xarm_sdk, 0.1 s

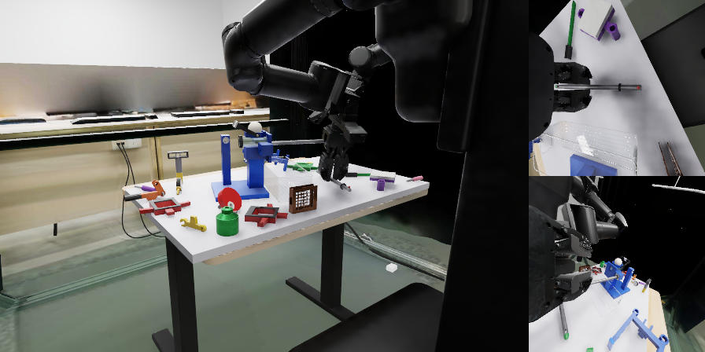R 408 -65 224, -21 93 -31, 41 -21 -89, 35. L 312 -66 29, 21 -8 -97, 40 91 1, 12. Camera -407 690 313, 79 -55 -26, -57 -82 0
right.set_servo_cartesian([408.1, -64.8, 223.6, -109.4, -19.9, 19.6])
right.set_gripper_position(365)
left.set_servo_cartesian([312.4, -65.8, 29.0, 179.2, 13.0, 156.0])
left.set_gripper_position(122)

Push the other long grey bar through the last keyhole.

right.set_servo_cartesian([408.2, -64.7, 223.6, -109.4, -19.9, 19.5])
right.set_gripper_position(371)
left.set_servo_cartesian([315.5, -61.9, 71.0, 179.8, 14.0, 147.7])
left.set_gripper_position(0)
